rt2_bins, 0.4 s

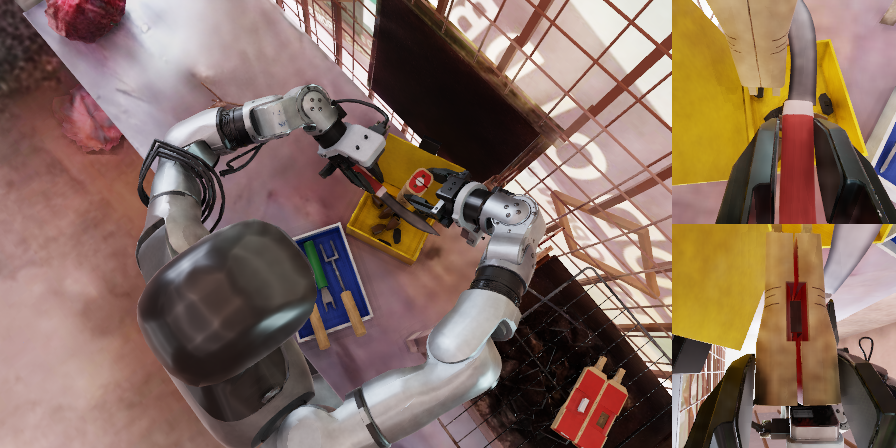R 337 32 170, -15 76 -64, -98 -21 -2, 42. L 301 87 118, 16 -76 -62, -98 -21 1, 18. Camera 89 -77 867, 16 20 -97, 78 -63 0

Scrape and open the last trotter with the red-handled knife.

0 127 128 128 128 128 128 255 115 126 129 128 128 128 255
